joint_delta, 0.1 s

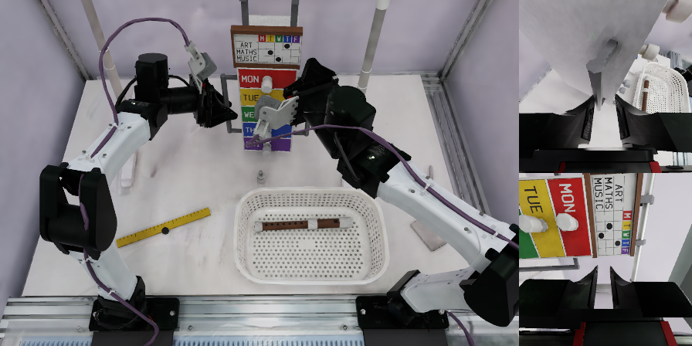R joints 41 75 67 6 16 -86, 381 -87 400, 91 42 -3, 6 -5 100, 22. L joints -12 99 78 -6 56 15, 422 83 243, 33 -91 -26, -92 -37 14, 38. Camera -175 0 944, 51 2 -86, 0 -100 -2

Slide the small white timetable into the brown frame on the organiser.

R459450450429543608504 L539459493525491508501
